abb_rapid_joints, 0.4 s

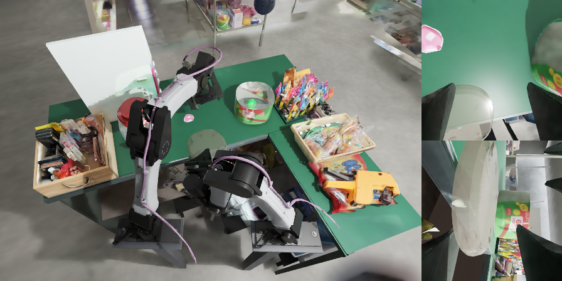R joints 69 129 37 72 59 -70, 280 51 29, 97 16 -17, 18 -3 98, 65. L joints -21 119 103 -41 -9 -41, 481 50 130, 57 -5 -82, 31 -91 27, 86. Camera -169 15 834, 55 2 -84, 2 -100 -1
T_ROB_R: MoveAbsJ [69.2,128.9,37.4,72.2,58.6,-70.4], vmax, fine, tool0;
T_ROB_R: g_MoveTo 65.0;
T_ROB_L: MoveAbsJ [-20.6,118.7,103.4,-41.0,-8.5,-41.3], vmax, fine, tool0;
T_ROB_L: g_MoveTo 86.1;

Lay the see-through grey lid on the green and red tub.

T_ROB_R: MoveAbsJ [67.7,131.3,38.1,72.0,57.7,-72.0], vmax, fine, tool0;
T_ROB_R: g_MoveTo 64.8;
T_ROB_L: MoveAbsJ [-17.9,122.6,108.9,-34.5,12.2,-31.5], vmax, fine, tool0;
T_ROB_L: g_MoveTo 87.0;
